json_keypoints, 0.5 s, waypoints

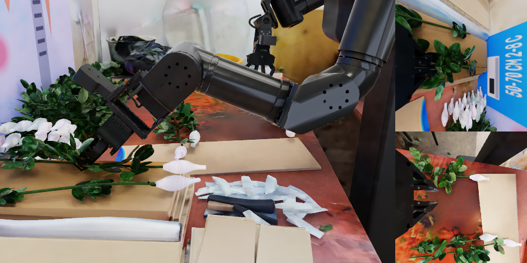R 173 -337 120, 5 21 -98, 100 4 6, 26. L 588 252 102, 70 -5 -71, -7 -100 0, 7. Camera 319 1005 452, 4 -94 -34, -100 -4 0
{"right": {"points": [167.3, -361.3, 236.9, 150.3, -337.4, 118.3, 196.0, -335.7, 121.0]}, "left": {"points": [503.6, 257.9, 186.9, 586.9, 238.5, 101.7, 588.8, 265.2, 101.6]}}

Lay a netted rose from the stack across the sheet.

{"right": {"points": [76.7, -422.1, 233.5, 51.7, -390.1, 117.6, 103.2, -391.4, 117.6]}, "left": {"points": [493.6, 263.7, 235.0, 580.8, 245.6, 153.7, 582.4, 269.5, 153.7]}}
